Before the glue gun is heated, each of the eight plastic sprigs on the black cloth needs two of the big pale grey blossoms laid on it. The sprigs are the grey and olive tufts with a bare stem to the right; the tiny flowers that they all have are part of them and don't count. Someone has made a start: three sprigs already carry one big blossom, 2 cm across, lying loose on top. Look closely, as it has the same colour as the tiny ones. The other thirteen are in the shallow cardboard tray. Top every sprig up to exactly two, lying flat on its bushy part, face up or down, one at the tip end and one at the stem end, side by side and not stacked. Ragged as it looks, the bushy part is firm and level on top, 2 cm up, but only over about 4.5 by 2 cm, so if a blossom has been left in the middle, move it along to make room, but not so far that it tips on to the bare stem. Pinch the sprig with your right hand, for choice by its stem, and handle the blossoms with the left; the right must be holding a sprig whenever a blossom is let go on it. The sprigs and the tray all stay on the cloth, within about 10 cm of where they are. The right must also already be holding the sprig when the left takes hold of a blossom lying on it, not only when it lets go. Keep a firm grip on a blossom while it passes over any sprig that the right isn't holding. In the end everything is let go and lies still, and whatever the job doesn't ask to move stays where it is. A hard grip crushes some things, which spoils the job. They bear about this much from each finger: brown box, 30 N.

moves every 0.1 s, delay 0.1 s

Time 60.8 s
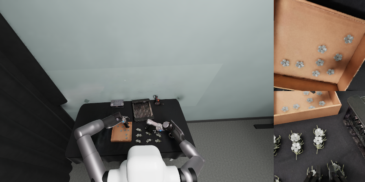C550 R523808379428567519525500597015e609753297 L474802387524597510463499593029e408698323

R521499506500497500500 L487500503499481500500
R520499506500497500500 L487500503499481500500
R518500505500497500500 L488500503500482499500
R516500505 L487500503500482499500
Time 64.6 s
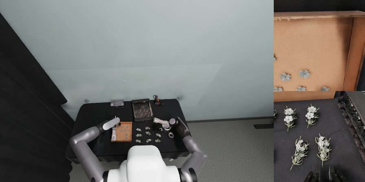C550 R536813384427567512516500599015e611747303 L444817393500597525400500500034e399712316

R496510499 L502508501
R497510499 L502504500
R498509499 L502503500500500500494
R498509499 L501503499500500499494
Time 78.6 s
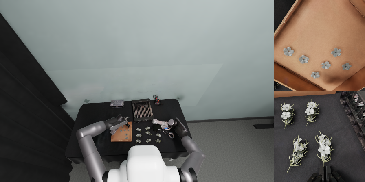C550 R535818384427567512516500599003e609749304 L477806389519597517433500574018e410703325

L506493501
L500498501
L500498502
L500498502
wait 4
L512501498500507500500
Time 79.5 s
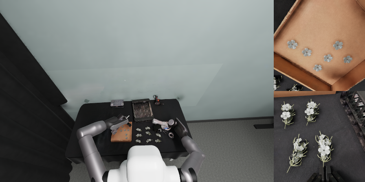C550 R535818384427567512516500599003e609749304 L478804390519597517433500574018e412702326

L523503497500514500500
L530504497501518500500
L529504497501518501500
L530504497500518501500
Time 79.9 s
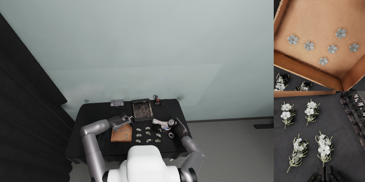C550 R535818384427567512516500599003e609749304 L489805388523597512452500588018e419701329

L531504498500519500500
L530504498501519500500
L529504497501518501500
L530504497500518501500
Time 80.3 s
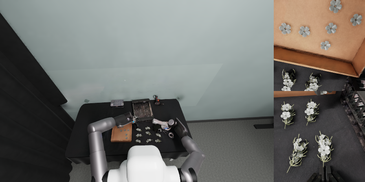C550 R535818384427567512516500599003e609749304 L502807387526596506477500597018e431701333

L531505497500519501500
L531506497501519500500
L531507496500518500500
L530510497500510501500
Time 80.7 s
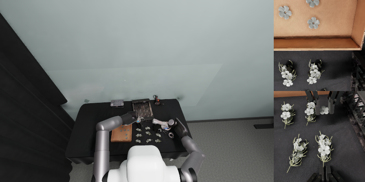C550 R535818384427567512516500599003e609749304 L515808385526596499504500600018e443703335

L531513497500503501500e524523499
L521514496e513523499
L513513496
L503509499
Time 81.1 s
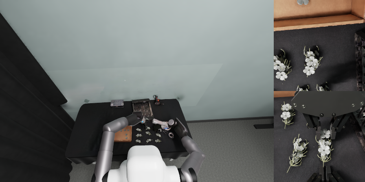C550 R535818384427567512516500599003e609749304 L524812385526597498507500600018e451709335

L501505499
L500502499
L500502499
L500503499500501500514e495507500
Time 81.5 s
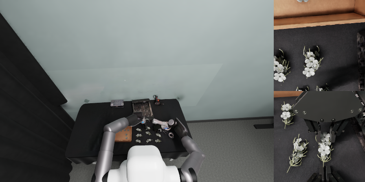C550 R535818384427567512516500599003e609749304 L524813385526597498506500600018e452711335

L500503499500501500512e495508500
L500501499500499499509
L498500500
L498500500
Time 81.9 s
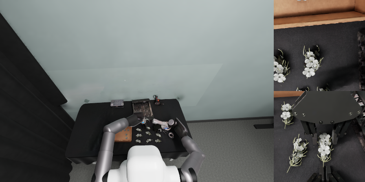C550 R535818384427567512516500599003e609749304 L524814384526597498507500600029e451712335

L498499501
L491488501
L485477500
L474472500
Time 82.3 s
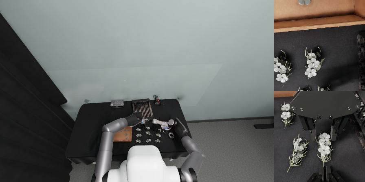C550 R535818384427567512516500599003e609749304 L521810385525597499507499600029e446709335

L466474497
L476485498
L492495499
L501501497
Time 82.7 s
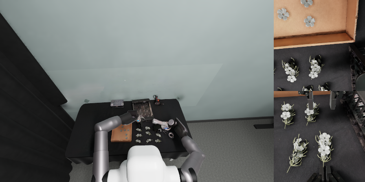C550 R535818384427567512516500599003e609749304 L513803384526597499507499600029e438703335

hold
hold
hold
hold
hold
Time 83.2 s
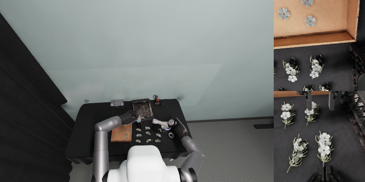C550 R535818384427567512516500599003e609749304 L513803384526597499507499600029e440704335

hold
L511507502
L521514503
L527520502
L525523502
L516519500
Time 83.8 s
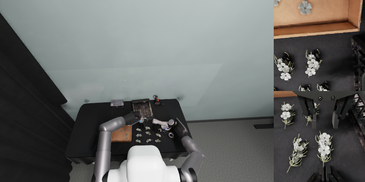C550 R535818384427567512516500599003e609749304 L522811385526597499507499600029e447709335

L507515499
L502508501
L501504501
hold
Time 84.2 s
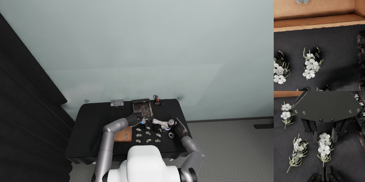C550 R535818384427567512516500599003e609749304 L524814385526597498507500600029e451713335

hold
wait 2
L500500501500500500494
L500500500500500500494
L499500500499500500488
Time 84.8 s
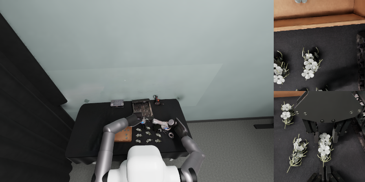C550 R535818384427567512516500599003e609749304 L524814385526597499507499600025e451713335

L499500499499500500488
L500500501500500500488
L500500500500500500490
L503499499500500500494
